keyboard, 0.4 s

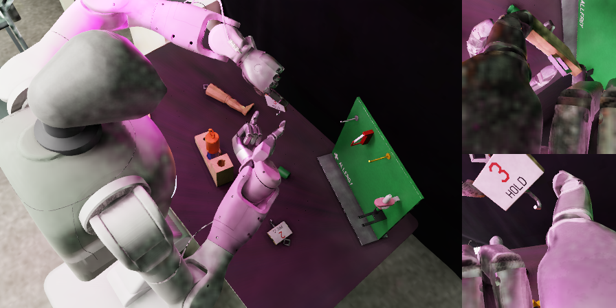R 114 903 661, 46 -39 80, 75 -31 -59, 83, tips -61 -49 201, -59 -149 199, -26 -78 97, -6 -81 91, 13 -87 80. L 131 861 710, 49 85 18, 75 -31 -59, 62, tips -57 64 195, -60 141 196, -28 80 95, -8 83 91, 11 89 81. Camera 1156, 0 86 51, 100 0 0

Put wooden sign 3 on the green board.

R> d7 r7 w12 z2 L> x42
